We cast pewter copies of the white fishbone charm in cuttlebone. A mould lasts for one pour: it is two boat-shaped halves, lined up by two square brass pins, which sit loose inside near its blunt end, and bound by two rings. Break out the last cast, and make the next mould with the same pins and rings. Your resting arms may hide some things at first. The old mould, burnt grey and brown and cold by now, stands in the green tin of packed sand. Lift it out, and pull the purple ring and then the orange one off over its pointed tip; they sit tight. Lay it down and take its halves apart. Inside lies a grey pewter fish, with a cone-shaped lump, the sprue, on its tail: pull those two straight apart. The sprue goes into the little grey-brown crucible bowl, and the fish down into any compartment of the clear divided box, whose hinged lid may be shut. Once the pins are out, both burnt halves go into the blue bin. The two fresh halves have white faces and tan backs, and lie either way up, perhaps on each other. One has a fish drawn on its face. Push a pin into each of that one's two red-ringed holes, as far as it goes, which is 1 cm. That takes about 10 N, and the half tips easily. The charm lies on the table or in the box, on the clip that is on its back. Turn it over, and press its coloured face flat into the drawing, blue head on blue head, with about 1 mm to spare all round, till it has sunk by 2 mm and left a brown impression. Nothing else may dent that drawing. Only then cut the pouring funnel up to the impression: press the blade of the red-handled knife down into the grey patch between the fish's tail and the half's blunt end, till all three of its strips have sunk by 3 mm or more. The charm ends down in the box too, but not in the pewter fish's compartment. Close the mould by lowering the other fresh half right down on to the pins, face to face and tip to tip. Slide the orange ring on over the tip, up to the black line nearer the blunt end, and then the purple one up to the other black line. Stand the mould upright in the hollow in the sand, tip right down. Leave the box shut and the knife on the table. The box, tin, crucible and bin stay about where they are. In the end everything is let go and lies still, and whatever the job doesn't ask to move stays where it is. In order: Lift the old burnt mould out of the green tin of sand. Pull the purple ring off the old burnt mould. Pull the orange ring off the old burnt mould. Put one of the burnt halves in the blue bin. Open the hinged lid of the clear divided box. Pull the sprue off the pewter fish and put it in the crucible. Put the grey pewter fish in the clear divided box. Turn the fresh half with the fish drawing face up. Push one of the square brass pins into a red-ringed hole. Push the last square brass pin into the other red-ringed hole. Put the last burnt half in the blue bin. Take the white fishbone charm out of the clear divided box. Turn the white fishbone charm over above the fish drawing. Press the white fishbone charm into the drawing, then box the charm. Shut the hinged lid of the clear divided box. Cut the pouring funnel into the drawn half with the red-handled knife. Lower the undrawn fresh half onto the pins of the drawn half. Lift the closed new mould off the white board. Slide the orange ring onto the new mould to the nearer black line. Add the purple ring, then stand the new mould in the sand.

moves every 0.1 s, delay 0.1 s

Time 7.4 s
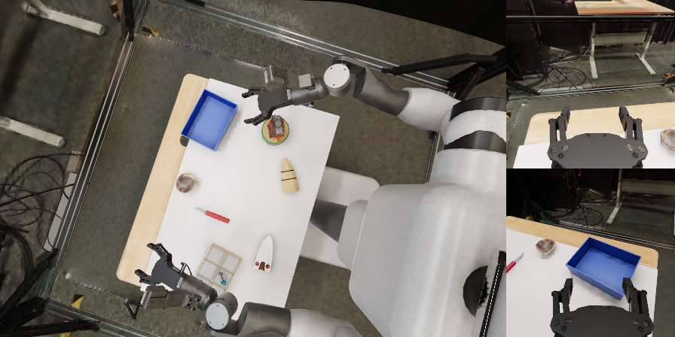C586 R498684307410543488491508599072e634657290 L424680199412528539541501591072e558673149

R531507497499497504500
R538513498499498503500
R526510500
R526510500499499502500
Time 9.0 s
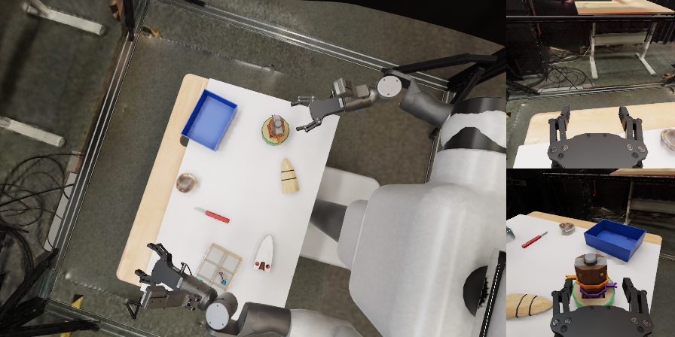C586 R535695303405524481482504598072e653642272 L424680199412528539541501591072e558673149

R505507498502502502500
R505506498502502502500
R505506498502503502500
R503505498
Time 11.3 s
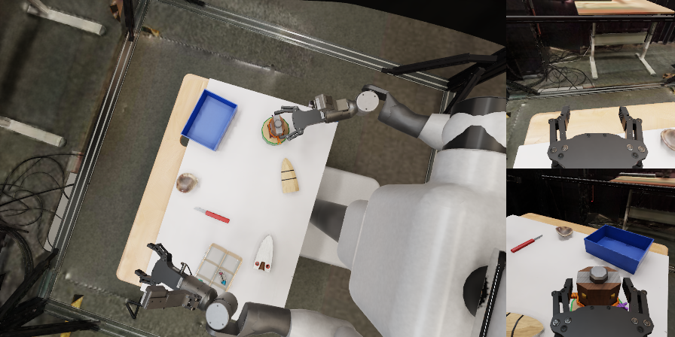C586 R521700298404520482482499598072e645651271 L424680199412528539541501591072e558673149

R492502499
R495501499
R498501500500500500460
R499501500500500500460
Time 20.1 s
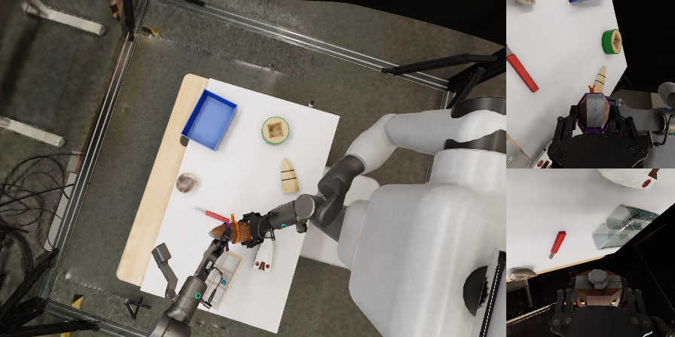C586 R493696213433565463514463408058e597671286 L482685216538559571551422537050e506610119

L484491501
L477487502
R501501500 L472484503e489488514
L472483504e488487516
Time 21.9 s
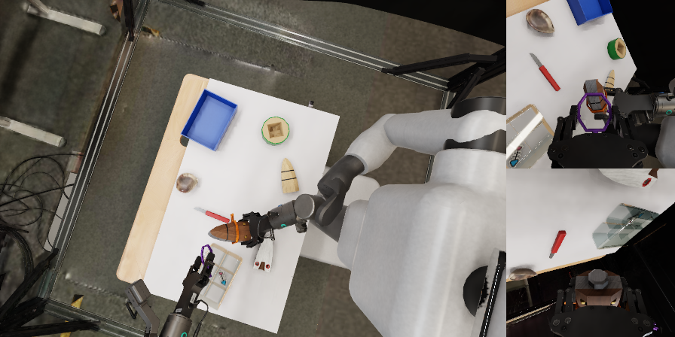C586 R493696214433565464514463408058e597671286 L472672200522564573569437535050e517601107

L512519466501498511490
L508511478500498506490
L507511479500498506490
L509514474501499510490
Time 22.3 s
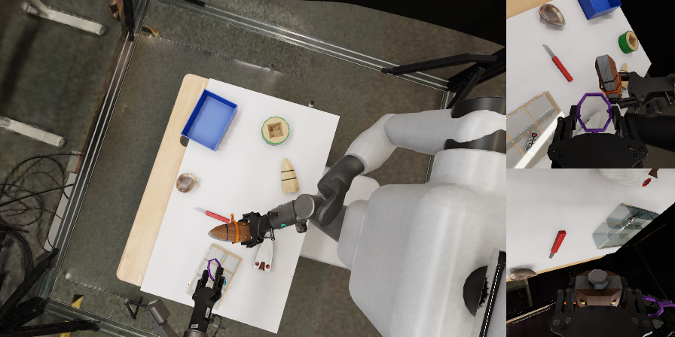C586 R493696214433565464514463408058e597671286 L476677192514566574576444535050e527602099

L512519465501498511490
L508512478501498506490
L508511479501498505490
L509514473501499509490
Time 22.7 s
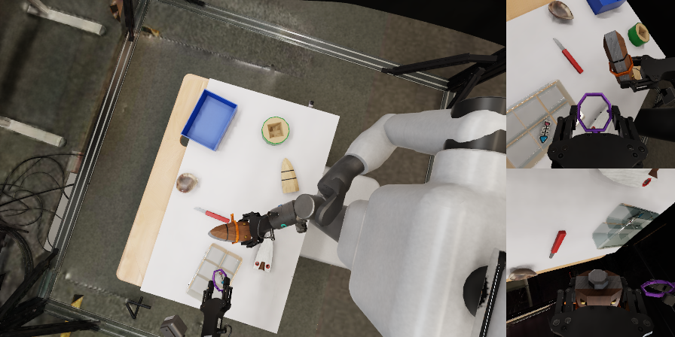C586 R493696214433565464514463408058e597671286 L479683182505566575583455534050e537603094

L513519465501498510490
L509512478501498506490
L509512478500498506490
L510514473501498510490
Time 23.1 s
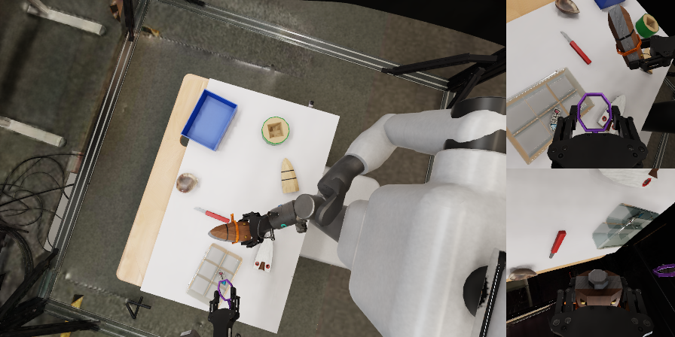C586 R493696214433565464514463408058e597671286 L482688173496565576588466533050e546602091

L513520465501497510490
L509513477500498506490
L508513477500498506490
L508515473501498510490
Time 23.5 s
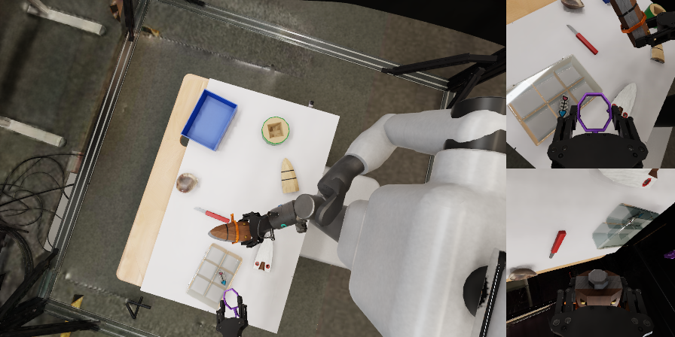C586 R493696214433565464514463408058e597671286 L486693165488562577591477533050e552602090

L513522464500497510490
L509514476500497505490
L508518479499497504490
L506523478500498507490
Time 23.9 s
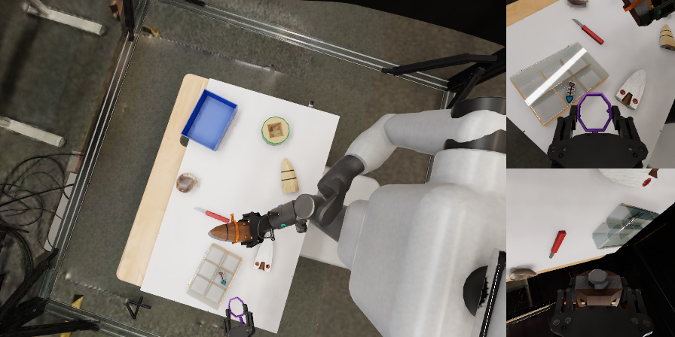C586 R493696214433565464514463408058e597671286 L488700155478559577593487536050e554601089

L511531474499499507490
L508520485499500504490
L507522489499500502490
L504525490499500504490
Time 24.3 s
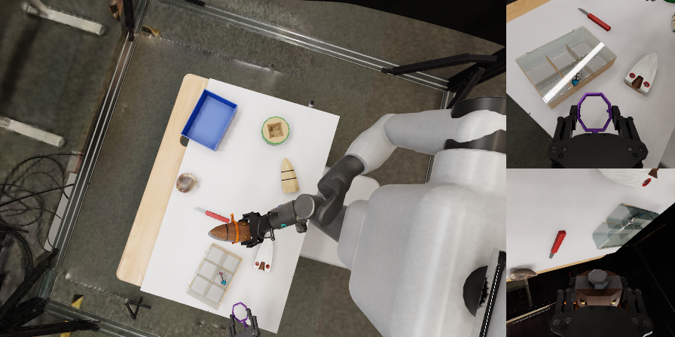C586 R493696214433565464514463408058e597671286 L491709148473558577593495537050e549602090

L507529489499500503490
L507524490499500502490
L505515494
L503512497
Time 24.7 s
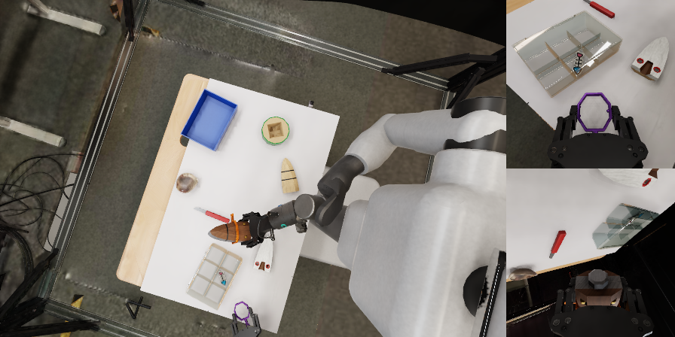C586 R493696214433565464514463408058e597671286 L493717145471558576593499537050e541605092

L500511498e496510502
L502512498e497511502
L503511498500499500490
L502510499
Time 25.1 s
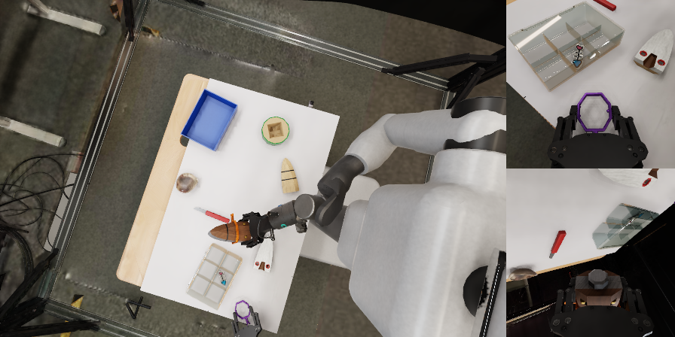C586 R493696214433565464514463408058e597671286 L493722144470558576593499537050e539609094

L500508499
L501508498500500501490
L501508499
L501506499
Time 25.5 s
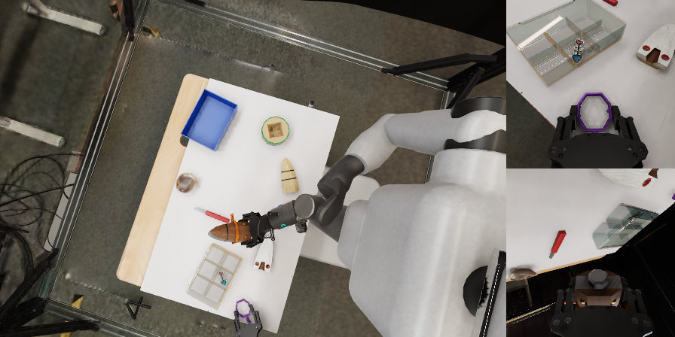C586 R493696214433565464514463408058e597671286 L493725143469557576593500537050e537611095

L500502500
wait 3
L500501500
L500503500
L500504500
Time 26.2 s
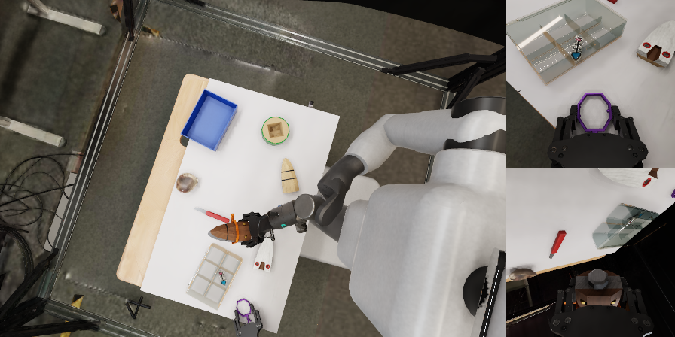C586 R493696214433565464514463408058e597671286 L493726143469557576593500537050e536612095

L500504500
L500503500
L500500500
hold
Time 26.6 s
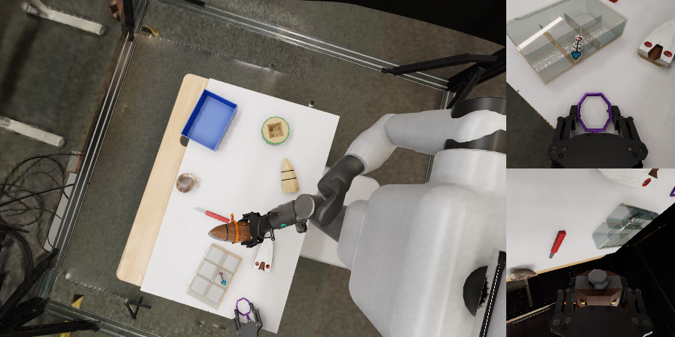C586 R493696214433565464514463408058e597671286 L493727144469557576593500537050e535613096

hold
hold
L500500498500500500517
L500500498500500500517
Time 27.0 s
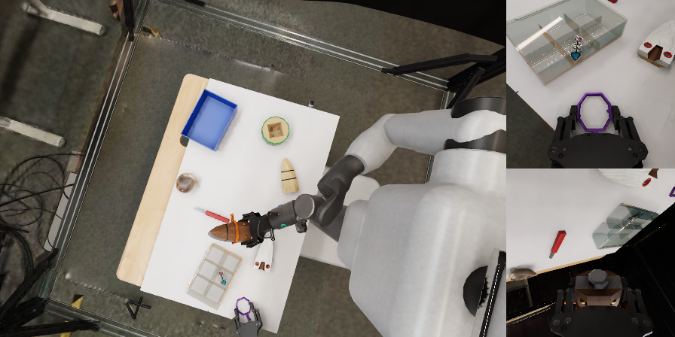C586 R493696214433565464514463408058e597671286 L493727144470557576593500537051e535613096

L500500499500500500515
hold
hold
hold
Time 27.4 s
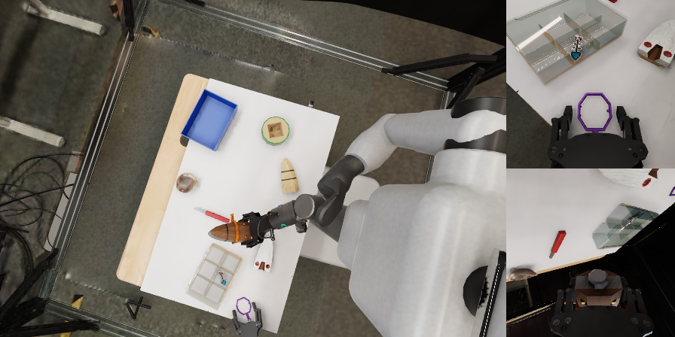C586 R493696214433565464514463408058e597671286 L493727144470557576593500537065e537611095

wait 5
L501484502499500497507
L503467504499501493507
L496458518499500489505
L492461534499500485500
L490461545499501484500
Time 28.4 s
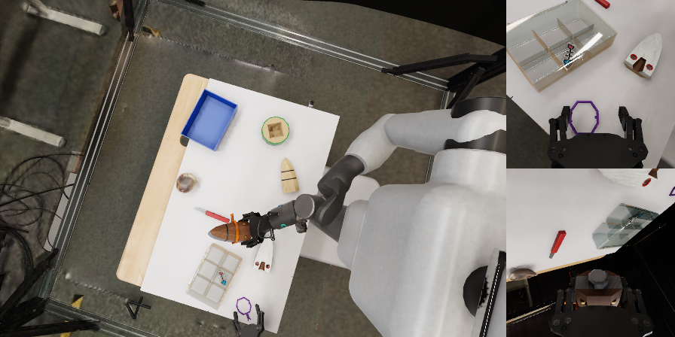C586 R493696214433565463514463408058e597671286 L495715151483564575592483536072e544604092

L490462544499501484500
L490462544499502484500
L491465543499502484500
L490471542499502486500
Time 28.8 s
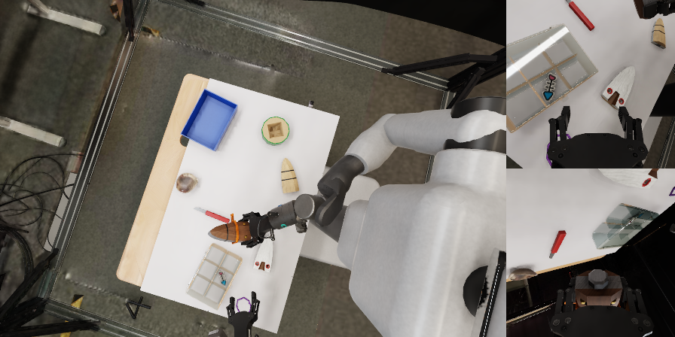C586 R493696214433565463514463408058e597671286 L493702167501569573584461536072e545603091

L492476539500502488500
L493481533500501489500
L493483533499501489500
L491484535499501488500
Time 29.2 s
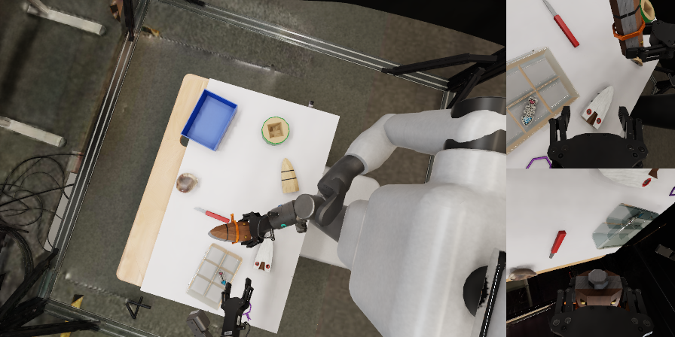C586 R493696214433565463514463408058e597671286 L491694180514568572576446537072e536605095

L490485533499501489500
L490486532499500489500e473512516
L490487532499500489500e473513517
L492488531500500489500
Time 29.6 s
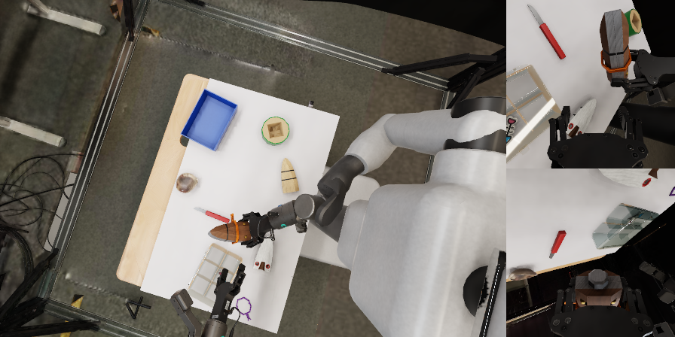C586 R493696214433565463514463408058e597671286 L487688193526565571565434538072e526608100

L495493519500501493500
L494494516499501495500
L495494516499500495500
L495493517500500496500
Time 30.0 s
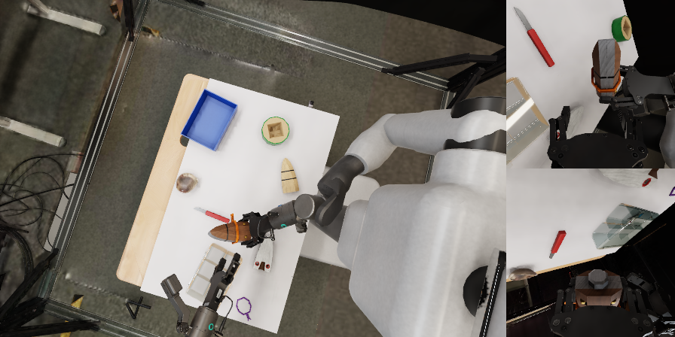C586 R493696214433565463514463408058e597671286 L486686200532563571557428538072e519610105

L496495513500500496500
L497496511500500496500
L498497510
L498497508499501498500
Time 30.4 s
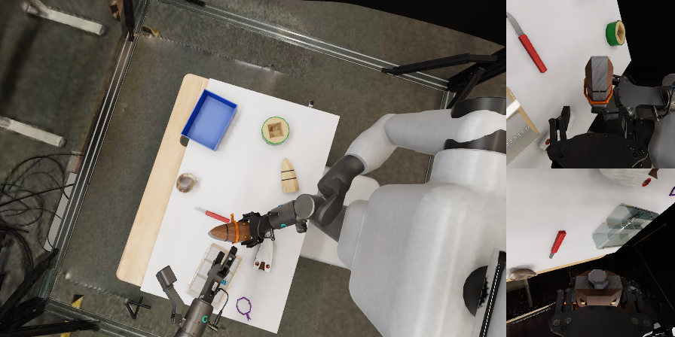C586 R493696214433565463514463408058e597671286 L485684204535561571553425539072e516611109

L498496508499501497500
L497496509
L498497508500500498500
L499498505e494494505
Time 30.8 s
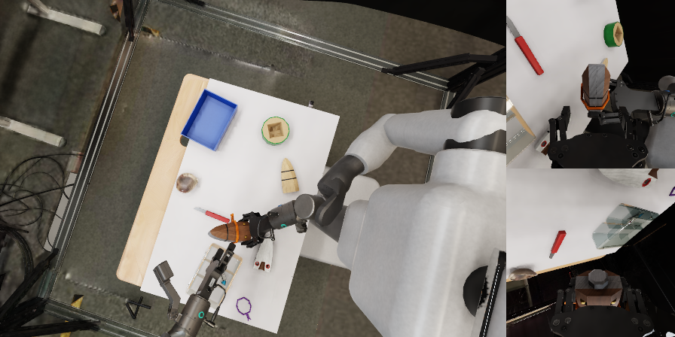C586 R493696214433565463514463408058e597671286 L484683207537560571550423539072e513611111

L500499503e496493503
hold
hold
hold
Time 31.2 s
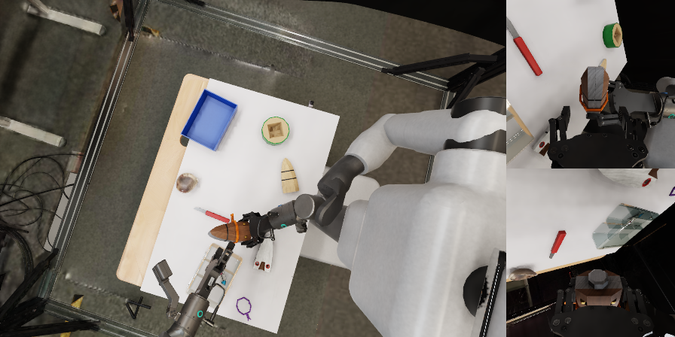C586 R493696214433565463514463408058e597671286 L484683207537560571549423540072e512610111

hold
hold
hold
hold
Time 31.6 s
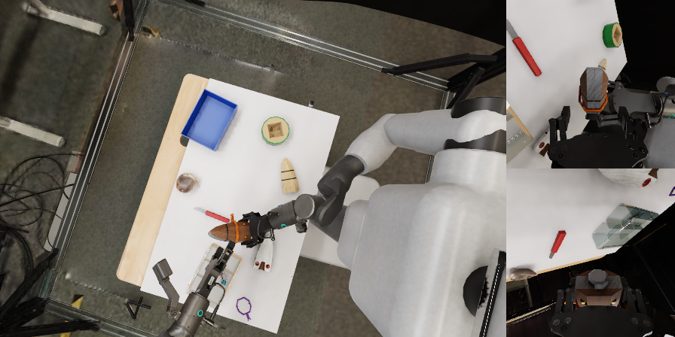C586 R493696214433565463514463408058e597671286 L484683207538560570550423539072e512610112

hold
L504509510
L509517520502500500500
L512518520
L511515515
L506508508500500499460
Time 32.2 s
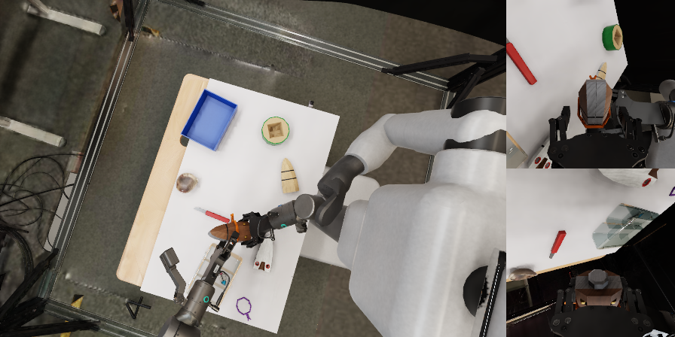C586 R493696214433565463514463408058e597671286 L486688214537559572550422538072e511613114

L503503503500500499460
L500501500500500500460
L500500500500500500460
L500500500500500500460
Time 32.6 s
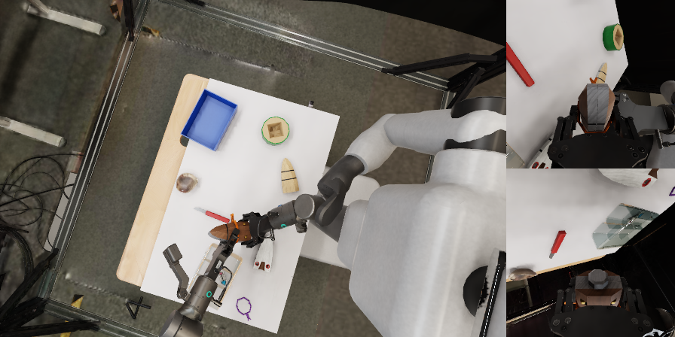C586 R493696214433565463514463408058e597671286 L488689215538559571550422538050e510614115

L500500500500500500460
L494496500
L489493501
L477486502
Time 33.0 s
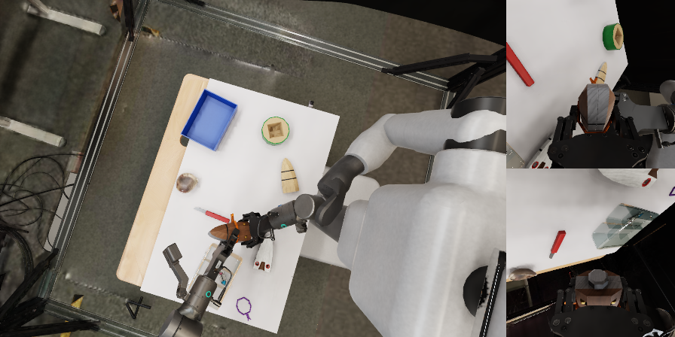C586 R493696214433565464514463408058e597671286 L487689215539559571549422538050e509613117

L466480502
R502502499 L458477503
R503503499 L458476503
R502502499 L463477504e484485522
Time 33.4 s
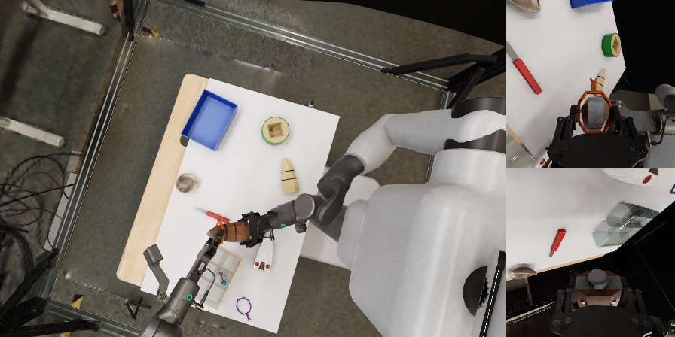C586 R493696214433564464514463408058e597671286 L474682216538559571550422538050e505611122

L463477504e484484524
L477488500
L491497499
hold
